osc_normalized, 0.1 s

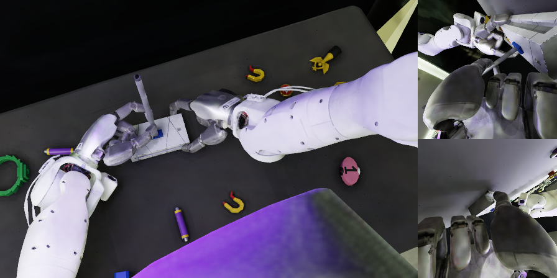R 518 -44 15, 6 64 -76, -100 10 0, 69, tips -38 -56 204, -37 -138 202, -14 -76 99, 6 -79 90, 22 -88 79. L 527 16 96, -6 -97 -25, 100 -6 1, 8, tips -40 87 192, -37 102 190, -18 73 100, 1 74 93, 22 80 85. Camera 187 29 789, 35 -14 -93, -37 -93 0

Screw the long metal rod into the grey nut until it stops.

[0.000, 0.000, 0.000, 0.000, 0.000, 0.000, -0.83, -0.017, 0.043, -0.001, -0.017, -0.034, -0.002, 0.000, 0.000, 0.000, 0.000, 0.000, 0.000, 0.000, 0.000, 0.000, 0.001, 0.000, -0.003, 0.016, 0.001, 0.001, 0.49, -0.021, -0.037, 0.018, -0.013, 0.039, 0.021, 0.000, 0.000, 0.000, 0.000, 0.000, 0.000, 0.000, 0.000, 0.000]
